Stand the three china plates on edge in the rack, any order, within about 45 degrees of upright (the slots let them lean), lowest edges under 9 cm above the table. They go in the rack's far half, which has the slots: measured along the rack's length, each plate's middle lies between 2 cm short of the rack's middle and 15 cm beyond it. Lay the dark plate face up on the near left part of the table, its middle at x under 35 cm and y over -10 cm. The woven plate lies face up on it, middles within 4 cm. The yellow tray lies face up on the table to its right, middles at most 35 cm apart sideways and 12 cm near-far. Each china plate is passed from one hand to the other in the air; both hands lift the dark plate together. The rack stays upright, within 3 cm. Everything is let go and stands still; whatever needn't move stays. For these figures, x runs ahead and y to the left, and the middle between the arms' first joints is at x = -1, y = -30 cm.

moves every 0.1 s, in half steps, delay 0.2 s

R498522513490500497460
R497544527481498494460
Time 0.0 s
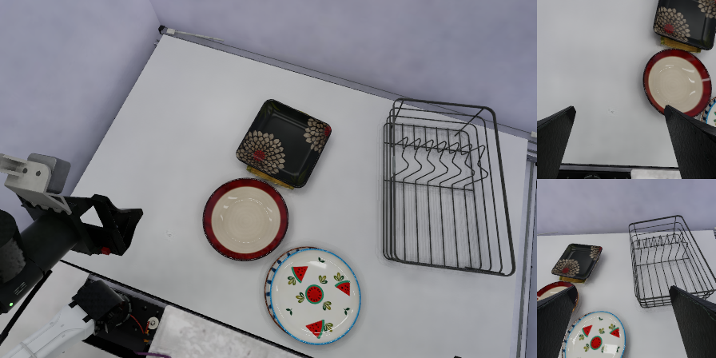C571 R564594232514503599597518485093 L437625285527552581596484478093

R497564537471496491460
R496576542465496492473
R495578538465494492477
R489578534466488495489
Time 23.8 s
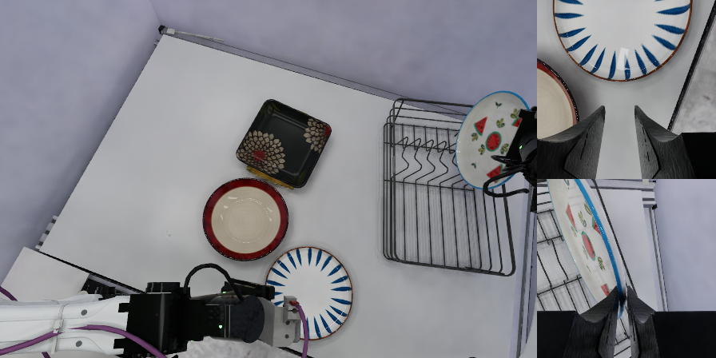C571 R617628311554562557584467456007 L498667244559580510489521403030

R534424483518516480494 L480532492554530531500
R529434487518514485494 L478532493556530531500
R521456492513510489494 L479528495556530531500
R511482500507506495494 L482528496558530530500
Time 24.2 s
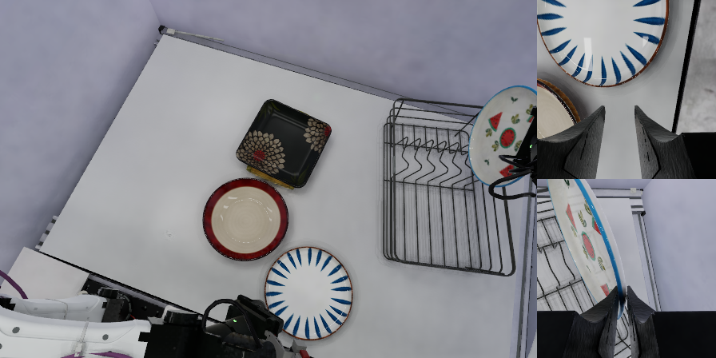C571 R621620309561554558579464451007 L499671237555582515469536412030

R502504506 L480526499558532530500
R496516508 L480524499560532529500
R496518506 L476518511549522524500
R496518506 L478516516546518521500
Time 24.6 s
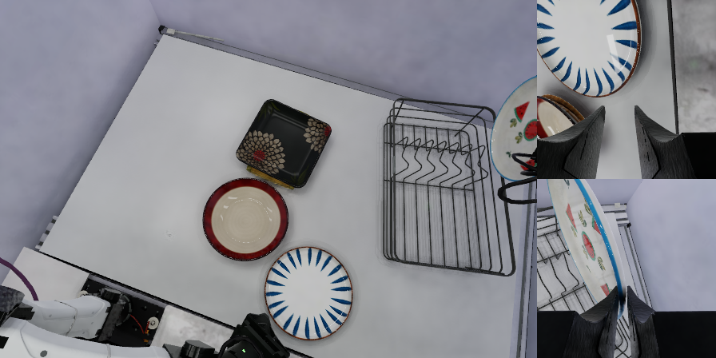C571 R623616309565549558576464446007 L500675231551583521451548428030

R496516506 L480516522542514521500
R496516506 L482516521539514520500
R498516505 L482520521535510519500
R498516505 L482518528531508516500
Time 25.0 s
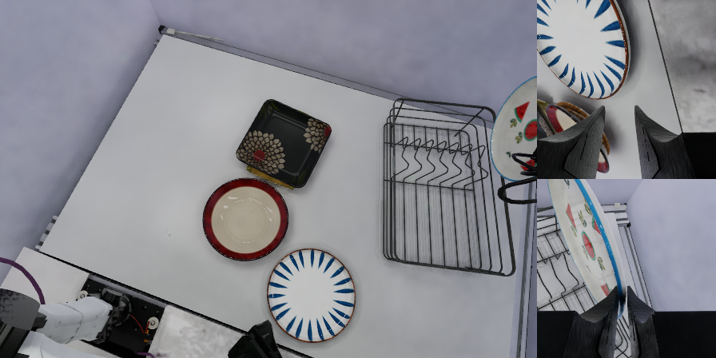C571 R623616309565549558576464446007 L501677229550583525442554439030

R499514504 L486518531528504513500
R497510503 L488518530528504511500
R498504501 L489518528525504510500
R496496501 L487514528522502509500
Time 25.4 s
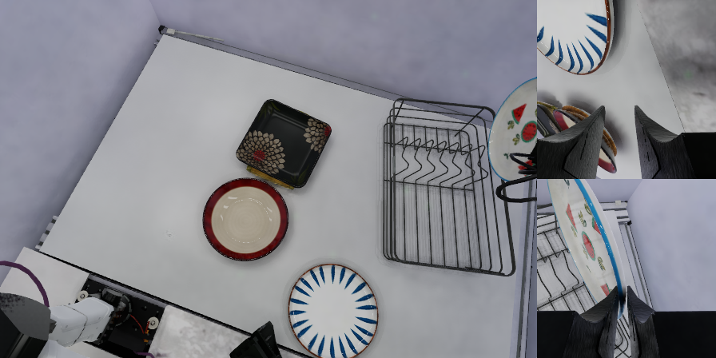C571 R623618309564551557576463447007 L502679229548583528437555444030

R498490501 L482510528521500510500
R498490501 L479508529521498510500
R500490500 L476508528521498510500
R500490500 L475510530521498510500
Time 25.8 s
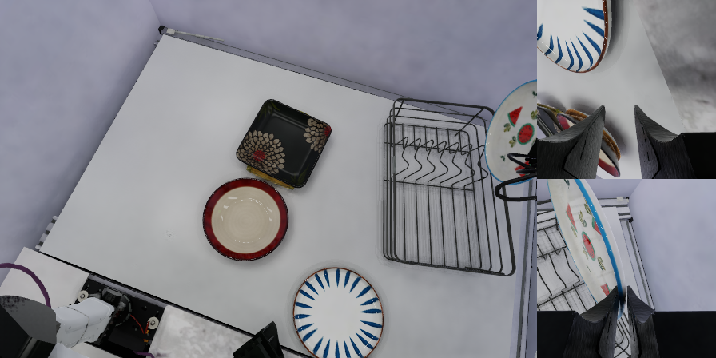C571 R623619309564552557577463447007 L503680228549583528436556447030

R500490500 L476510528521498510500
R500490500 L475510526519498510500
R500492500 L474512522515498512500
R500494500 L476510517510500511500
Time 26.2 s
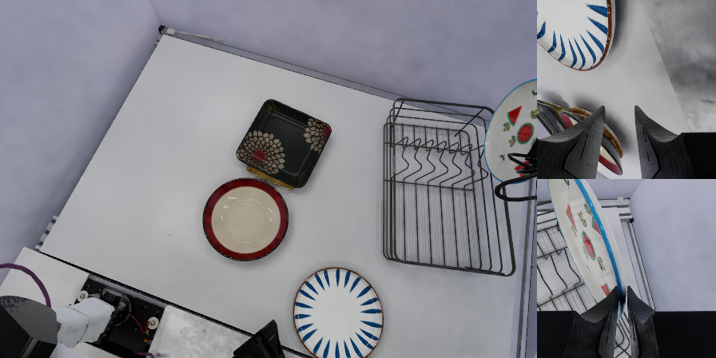C571 R622619309564552557577464447007 L503680230549581531437558448030

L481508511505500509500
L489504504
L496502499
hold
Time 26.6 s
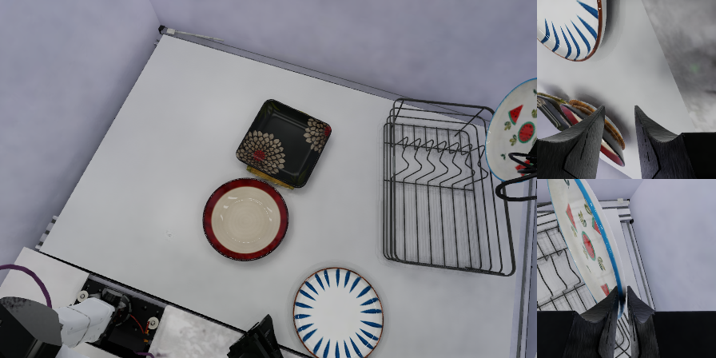C571 R622618309564551557577464447007 L500681232545582536434557451030

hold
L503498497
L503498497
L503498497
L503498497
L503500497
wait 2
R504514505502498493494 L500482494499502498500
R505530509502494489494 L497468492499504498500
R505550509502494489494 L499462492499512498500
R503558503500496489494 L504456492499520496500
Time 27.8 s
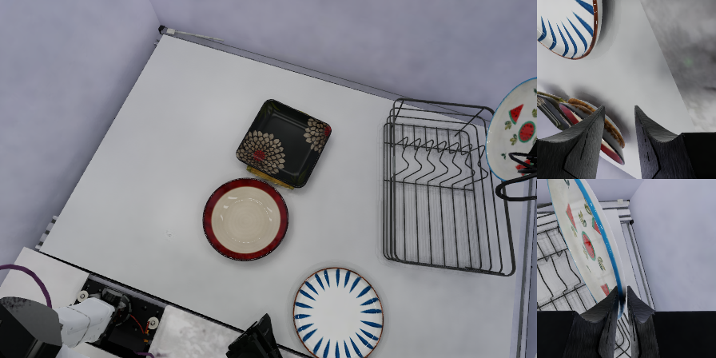C571 R623619310564551558577464447007 L499682232544582536433557452030

R503532503503496490494 L517462494496530495500
R503504503505498492494 L524476495496540495500
R501482502507498491494 L530496500499546496500
R500476500508498493494 L533508503499552496500
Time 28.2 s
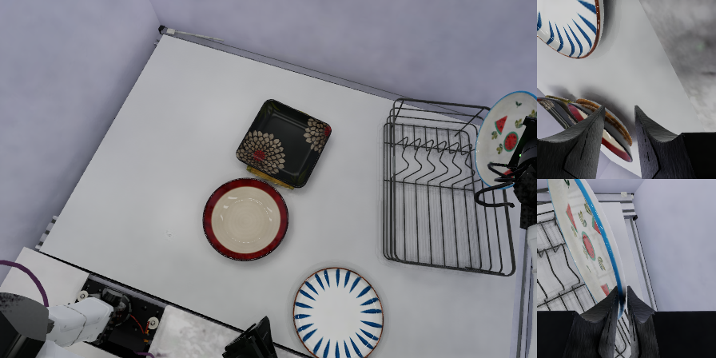C571 R623630310564551558577461450007 L500677231548582530428557460030

R499482496504498494494 L539506503498554494500
R497488492 L546500498497556491500
R497506492 L552498492495552487500
R495526493 L553500489495548487500
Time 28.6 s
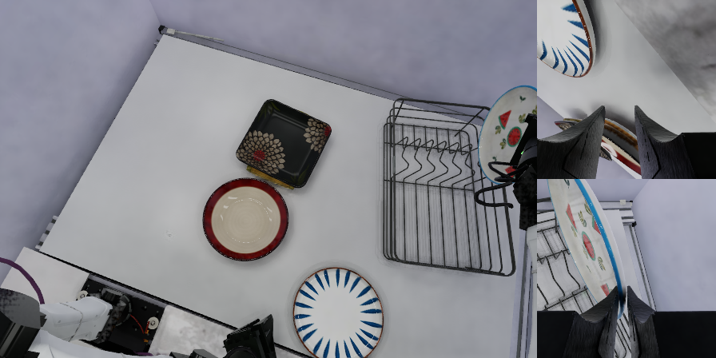C571 R624627311564548560577461449007 L501681233549584521419554475030

R497542499 L552508490495540487500
R499548503 L550516490495532487500
R496538506498500507494 L540514492497522491500
R493524505502500510494 L527512492497514492500
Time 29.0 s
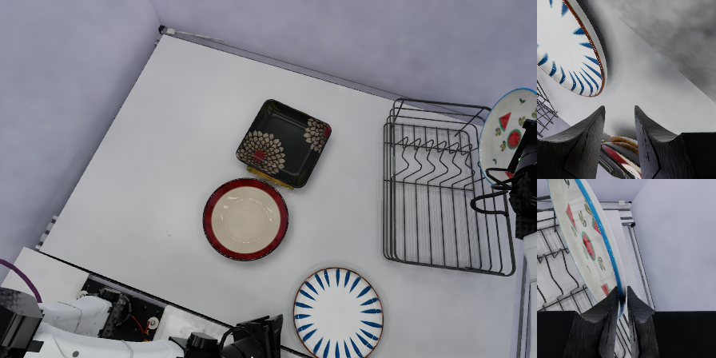C571 R623629310565547560576461449007 L506683233554583510417555490030

R490518508503500514494 L519502493497510492500
R488524507504500516494 L516496496497506492500
R489538506501500515494 L512498498496504495500
R491552503500500513494 L508498499
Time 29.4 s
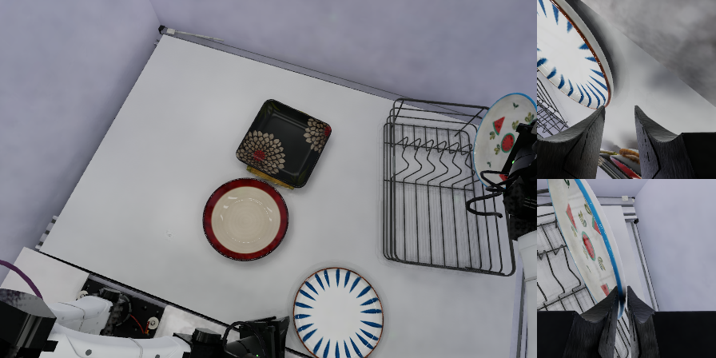C571 R622632310563548560577463449007 L509685232556582506418557496030

R494568502498500513494 L506498500
R498580501499500515494 L504500501
R504576501501500515494
R508570505504500516494
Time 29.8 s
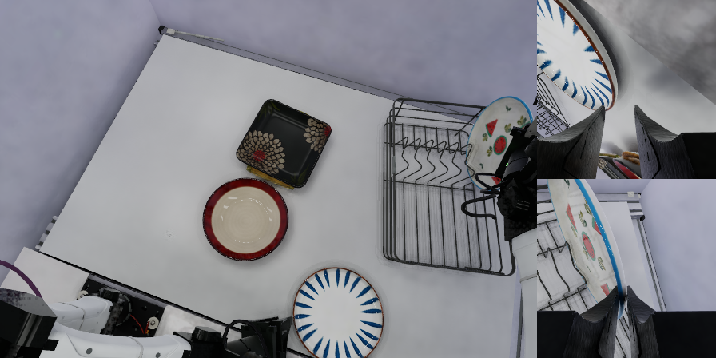C571 R622638310562551560578464449007 L510685231558582504419558496030

R513566506506500515494
R515564507506500515494
R512556509503500514494
R505546509500500511494
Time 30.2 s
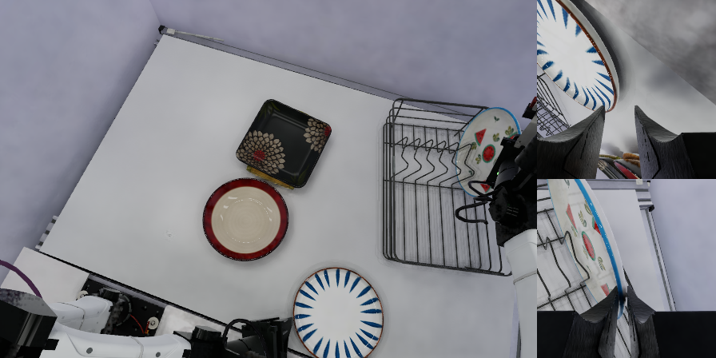C571 R623645309560552561580469449007 L510685231558581504419558496030

R502538510499500509494
R501538508499500509494
R500540506497500510520
R500542506497500510520
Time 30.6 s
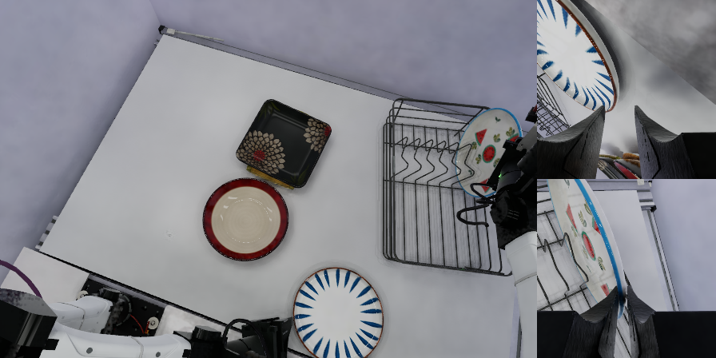C571 R623645309559552562580470448007 L510685231558581504419558496030

R499542503495500508518
R497556491486500509500
R481546471480500509500
R464530454479500508500
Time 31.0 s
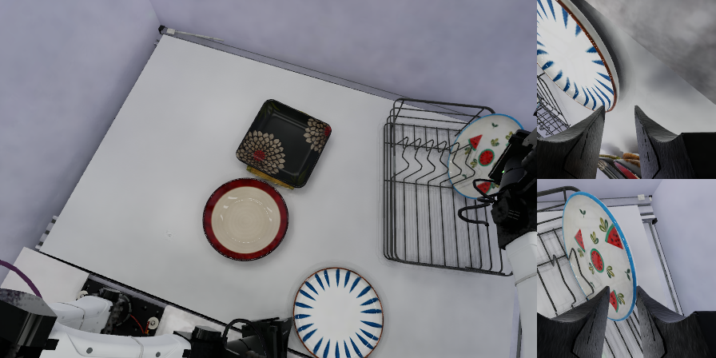C571 R624643312559547566580475446026 L510685231558581504419558496030

R453502443481500507500
R451476437485500506500
R452452445490500502500
R459446453493500498500
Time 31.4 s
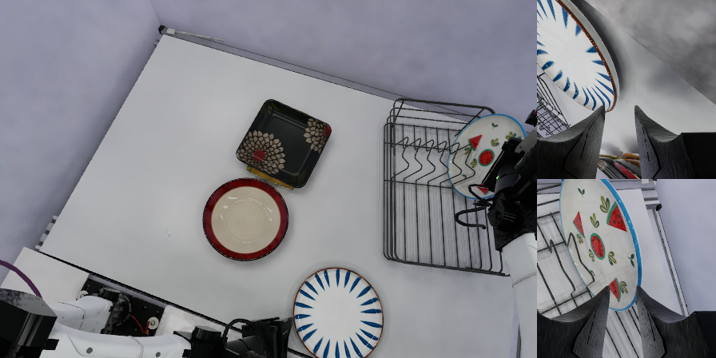C571 R622647309558552563581475447026 L510685231558581504419558496030

R467462457489500500500
R474474458487502500500
R478478463487502500500
R479470467491502499500
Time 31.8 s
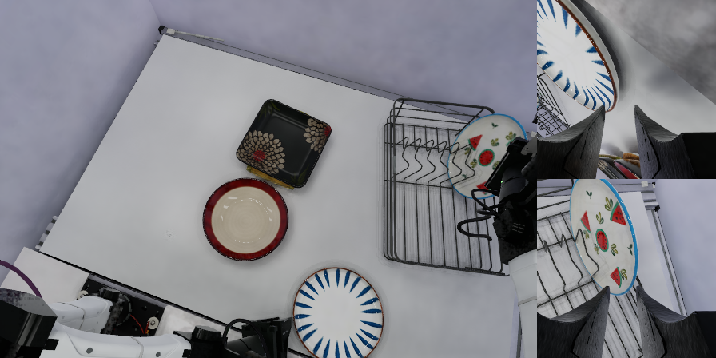C571 R618640305557552564581475448026 L510685231558581504419558496030

R479460472495502498500
R480452473
R482448475
R482450475
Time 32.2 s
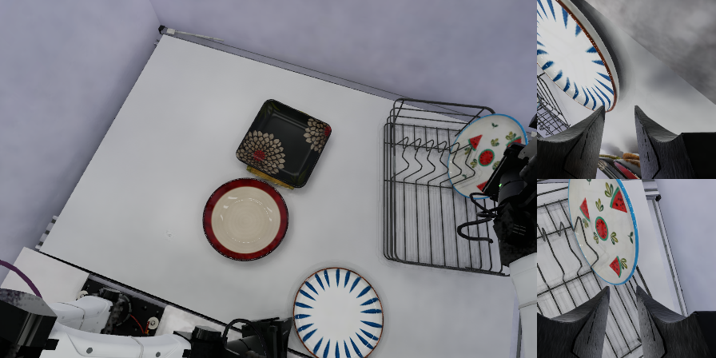C571 R616640303556555562582475448026 L510685231558581504419558496030

R485456476
R485464478
R489470481
R489470483
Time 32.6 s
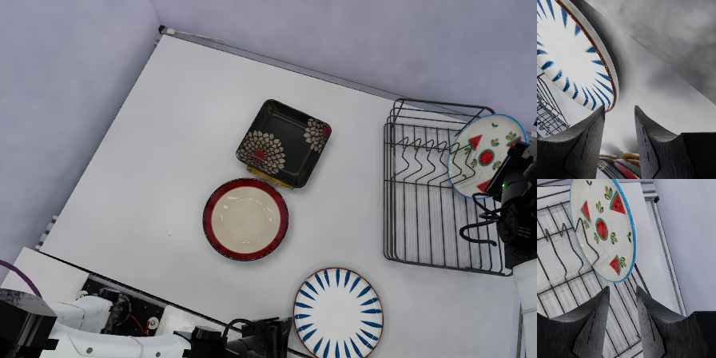C571 R615637302557554562581475448026 L510685231558581504419558496030

R489470483
R490472484
R493480488
R499494492
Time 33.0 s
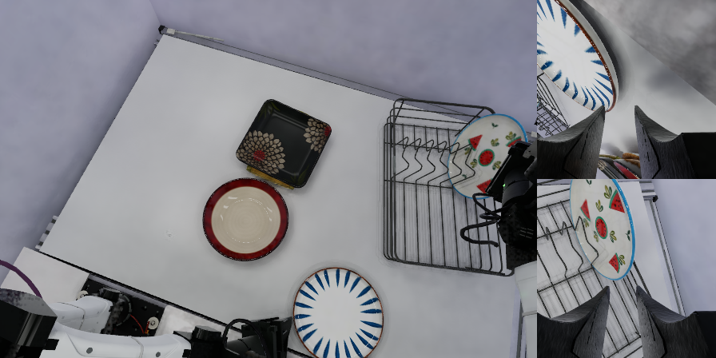C571 R614634301557554562581474448026 L510685231558581504419558496030

R501508497
R502514499
R501512502
R501510504
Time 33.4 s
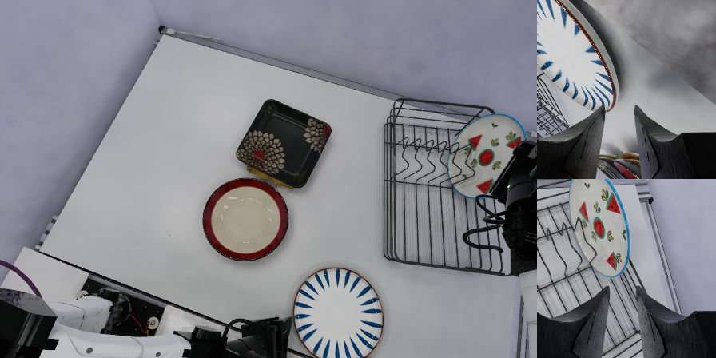C571 R614632299558553561581474447026 L510685231558581504419558496030

R501510504
R501510504
R501510502
R501508502
R501508502
R501508502 L513506506500498500500
R501508502 L528510513497496499500
R501508502 L528508511
R501508502 L531494504498498494500
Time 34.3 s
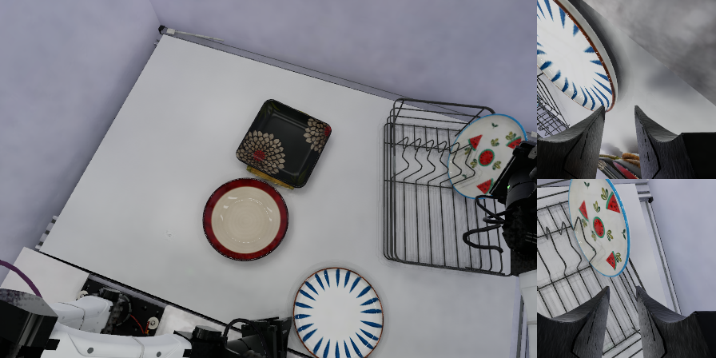C571 R614632299558554561581473447026 L510687232556583505417556496030

R501508502 L534474489496502489500
R501506502 L535468485495502487500
L533470486495502487500
L529472487496502489500
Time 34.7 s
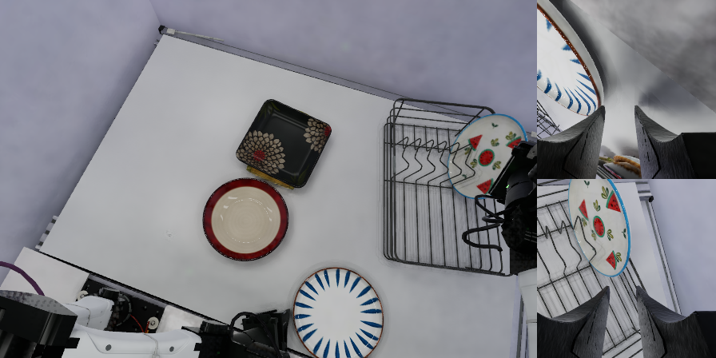C571 R614632299558554561581473447026 L510690235553584507416554494030

L532480488496502489500
L529492492497502491500
L523508494498502494500
L516518496
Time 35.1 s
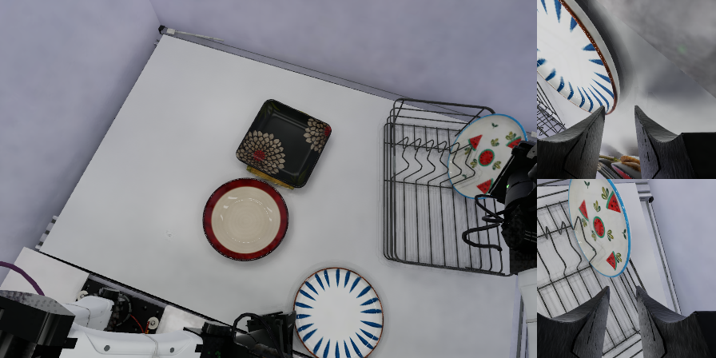C571 R614632300558554561581473447026 L513687234557582506418557493030

L516518496
L518514496
L516514496
L512516498
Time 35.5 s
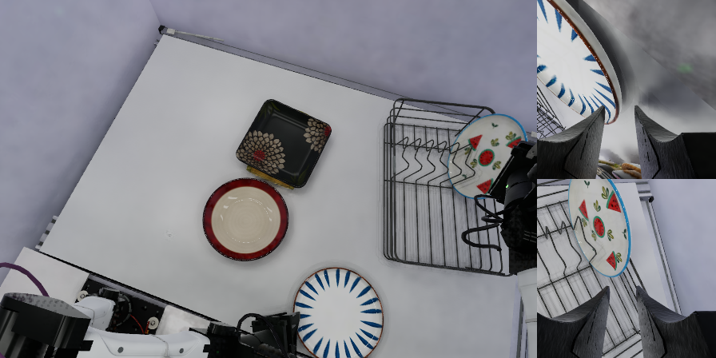C571 R614633300558554561581473447026 L515690233557582506418557494030

L508510499
L504506501
L498508501499500503470
L498508501499500503470
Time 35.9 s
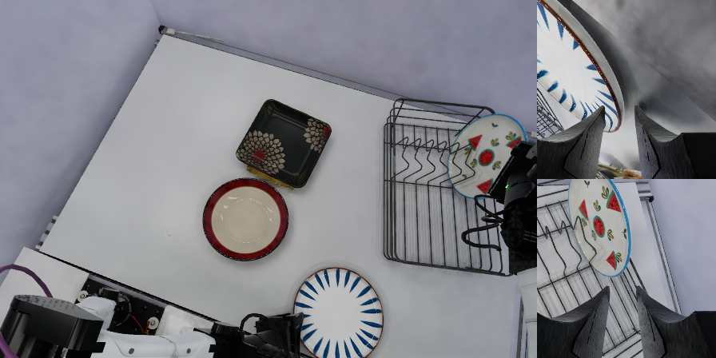C571 R614633300558554561581473447026 L517691233559581505419559494030

L498508501499500503481
L498504501501500502494
R476502494498496513514 L498474501501500502494
R455506489497494527514 L500444500501500502494
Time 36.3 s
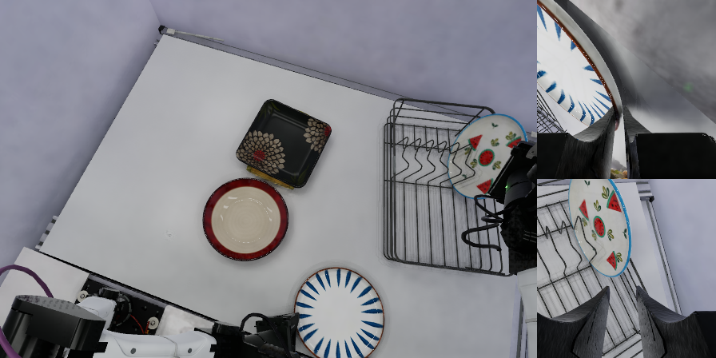C571 R614633300558554561581473447026 L517692233558581505419559494007

R455506489497496527510 L500444500
R445500484499496532500 L498418505
R435488485502496535500 L495396510500498494494
R441480490503496531500 L500394513498498490494
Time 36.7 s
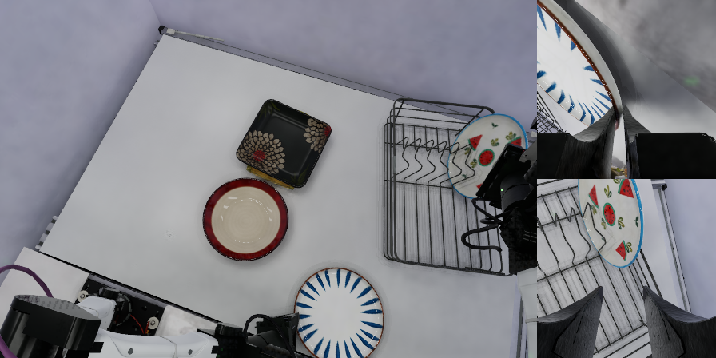C571 R610637298551562560584479450039 L516690233554584505416554494007

R431478487504496535500 L505384524501494485494
R424476483504496539500 L509380535501492480494
R413478479504494545500 L501388551501490480494
R406474477503494550500 L497396563503488480494
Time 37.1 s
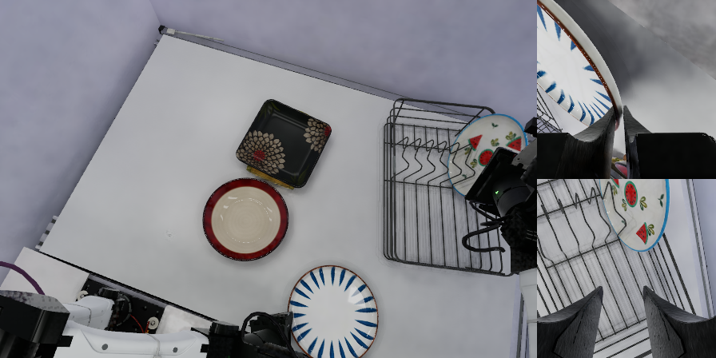C571 R603639297541569560587490452039 L513684235550587504414550493007

R404470476506494551500 L495404568503488480494
R403466474506494551500 L492410567505488479494
R400464473506494551500 L492416565506488481494
R400464471506494551500 L492416565506490481494
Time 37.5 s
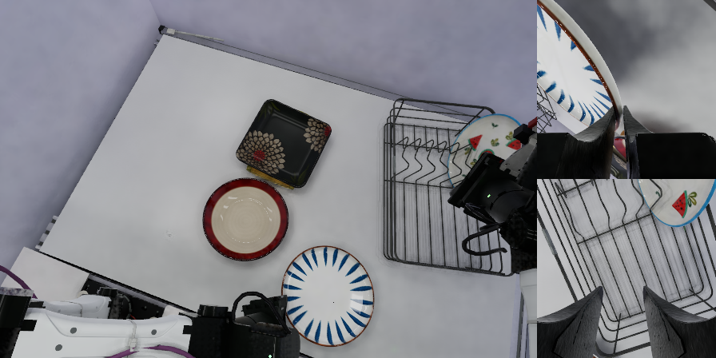C571 R593642295524577559588508454039 L509676244549587507414550486007

R399468469504494552500 L490418565506490481494
R398472467502492552500 L491418567506490481494
R398480465500492553500 L491416567508490480494
R396488461497492555500 L492414567507490478494
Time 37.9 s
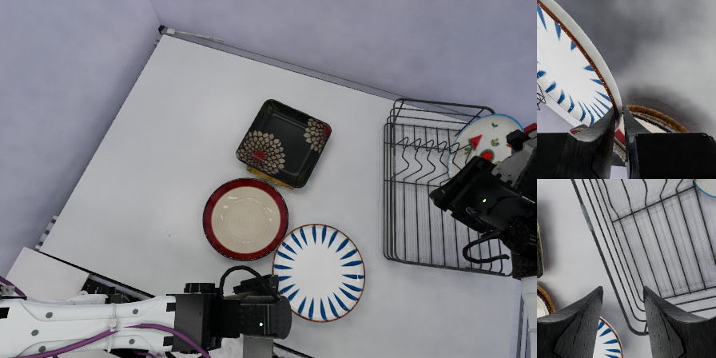C571 R581641293505579561585528456039 L505672254548587510415549480007

R394490462497492555500 L494412566507490478494
R394488462497492556500 L497408567509492478494
R397484463499492556500 L497406567509492478494
R399478469501492555500 L497406567511492477494
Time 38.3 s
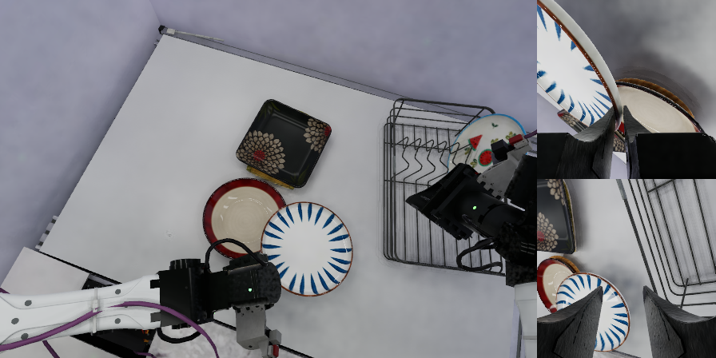C571 R570643290485579559578546458039 L499669264546588514416548473007

R401474474505492554500 L495408568510492479494
R402470476505490554500 L493410569511492479494
R425468483506492540500 L503420548511496479494
R431466485506494538500 L503422544511498479494
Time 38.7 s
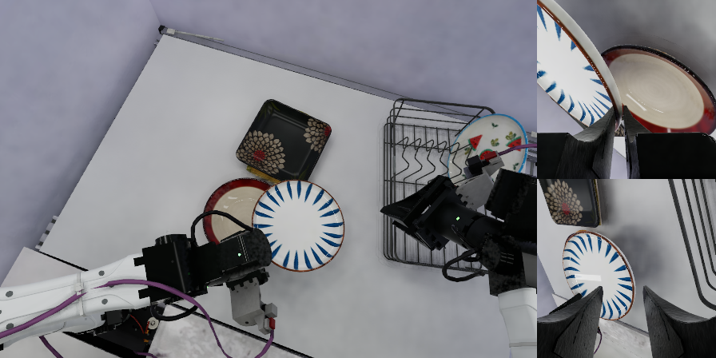C571 R556646285463574556564564458039 L495664275545588517419548466007

R438466487507494536500 L506422538512498481494
R436470483506494534500 L506420540511498479494
R450468484506494528500 L511422534513498478494
R455466487506494523500 L512426532513498478494
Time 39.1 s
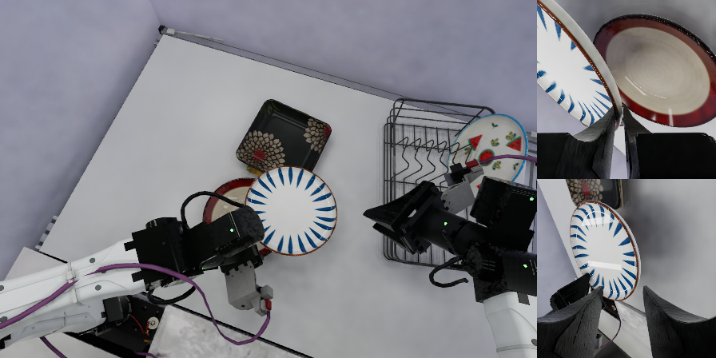C571 R548646284451568555554573458039 L492661281544588518420548463007

R460466489506496521500 L512430526512500481494
R459468487506494521500 L512428527512500481494
R460470485503494520500 L513428529513500478494
R463470486505494519500 L513430529514500480494
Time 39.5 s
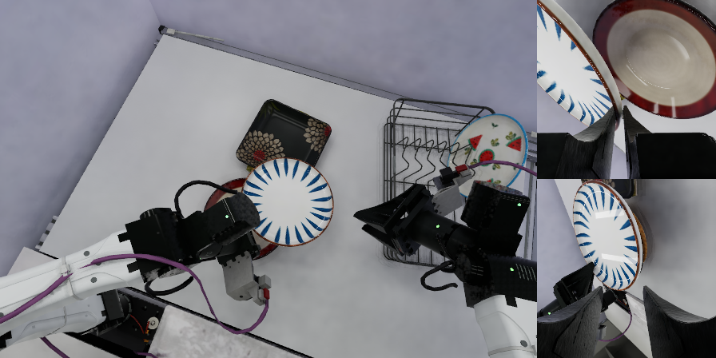C571 R544646284446563555549577459039 L490660284544588519421548462007

R465470485504496518500 L514432527514500480494
R464472483504496518500 L515432524514500480494
R471470485504496516500 L518432521513500478494
R476470487505496513500 L520436518514502480494
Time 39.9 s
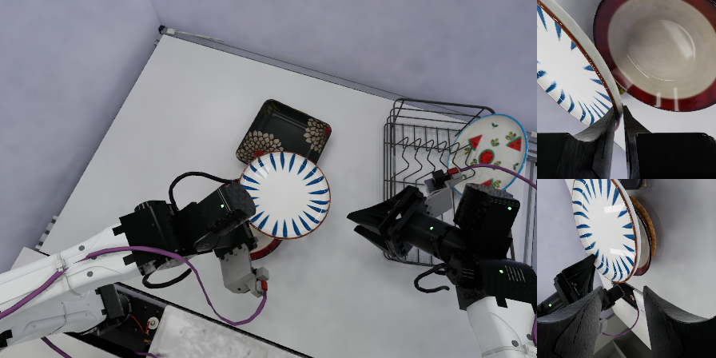C571 R541646283441560555544580459039 L489659287543588520422548460007

R483470489505496509500 L520438514512502481494
R485472488505496507500 L522438513512504481494
R484474487504496505500 L524438513514502480494
R484474487502496506500 L524440513514502480494
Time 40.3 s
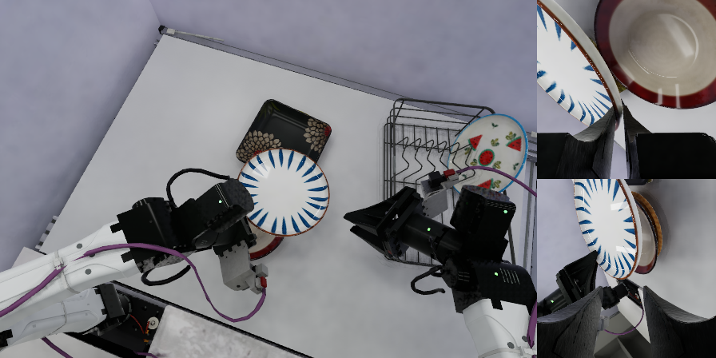C571 R539645283440558555541582460039 L489658287543588520422548460007

R487476488502496506500 L521446511512502481494
R490486491 L517454511511502483494
R496496495 L514466508508500486494
L510484505505500492494
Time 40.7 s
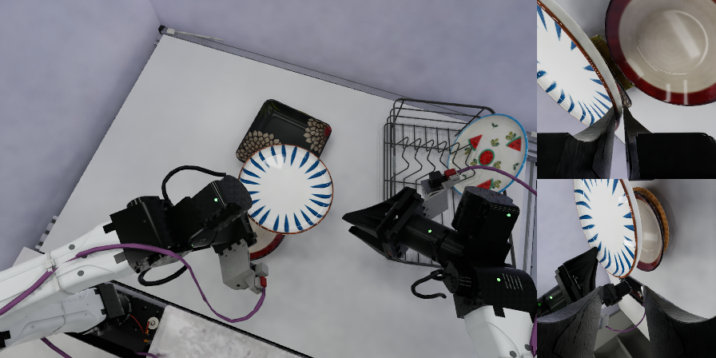C571 R538642282437555556540584463039 L490653288548585523424553462007

L508498504
L503506501
L500508500
L498508501
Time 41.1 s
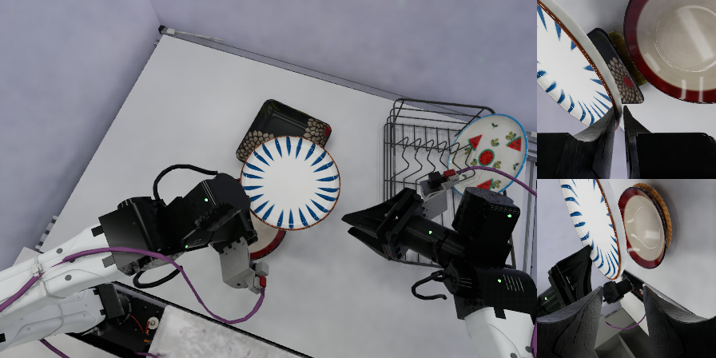C571 R538642281437555555539584462039 L492650289552582525427558464007

L497510499
L496508501
L497510499
L497508499
L497508499
L496508501
R491508512 L496508501
R482514521503500501500 L497508499
R474522529 L497508499
R475528537503502503500 L497508499
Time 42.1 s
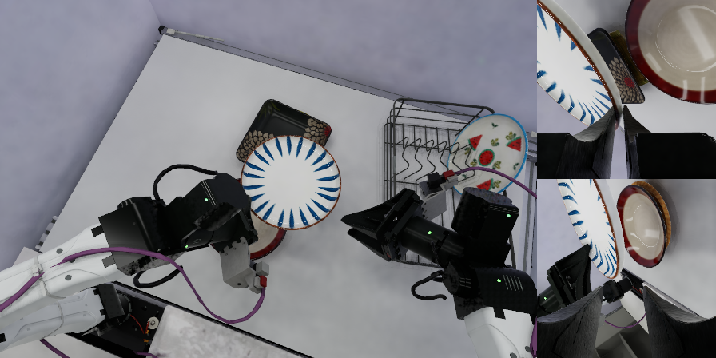C571 R536642281436555554539583461039 L492650289552582525427558464007

R475538541503504501500 L498508501
R473546544502506499500 L497508499
R470552545502508499500 L497508499
R468554546501508497500 L499506498
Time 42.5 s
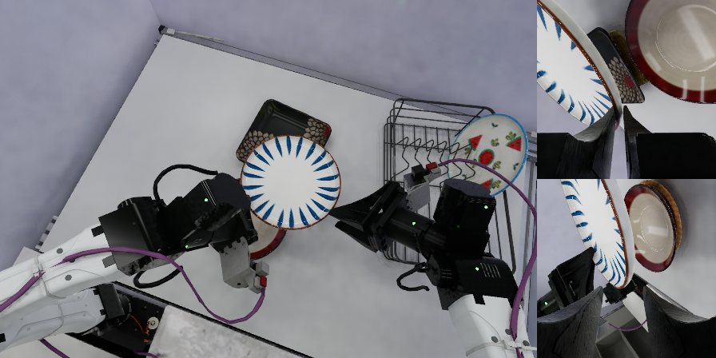C571 R530645286434553553538585463039 L492650289552582525427558464007

R483540536501508497500
R497528527503508497500
R508518516503508497500
R511514513503508497500
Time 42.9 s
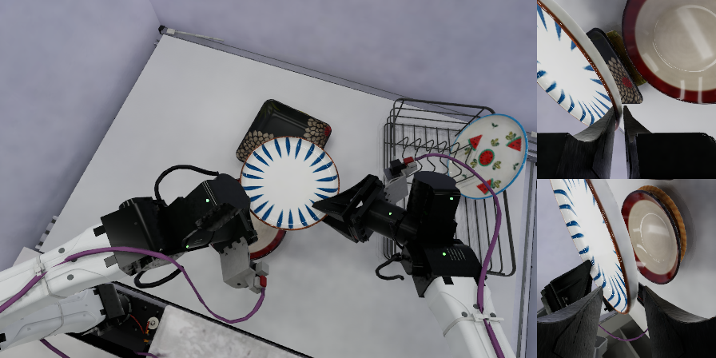C571 R525649289433553552538585463039 L491651289551582525426557464007

R510518509501506497460
R509518507501506496460
R507516506499504498474
R500498506503502501490 L500502494
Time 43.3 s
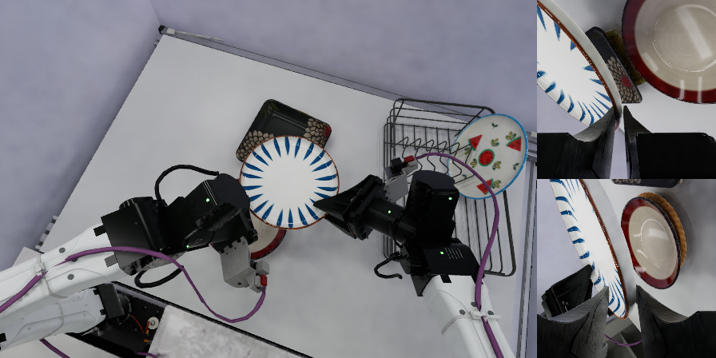C571 R526652291436554554539584462011 L491650291551582527427558463008

R500498506503502501490 L500502494
R500498506503502501490 L500502494
R500496506 L500502494498504501523
R499496504 L500502494496504501523
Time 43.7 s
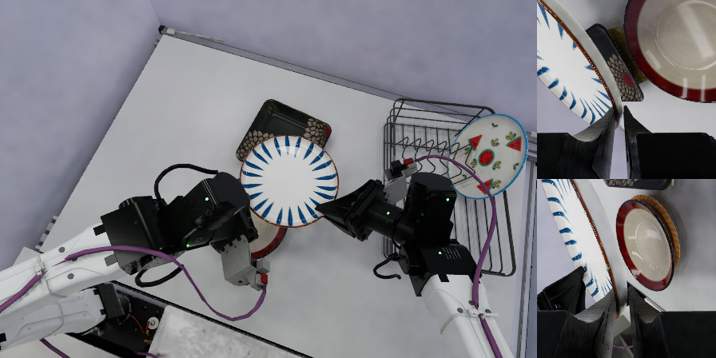C571 R526652291436554554538584462011 L491650291551582527427558463008

R501494504 L499502492496502501521
R496486501505496502491 L492508490496502506500
R494478500510494503491 L467494480496500506500
R496478499510494503491 L448480468495500504500
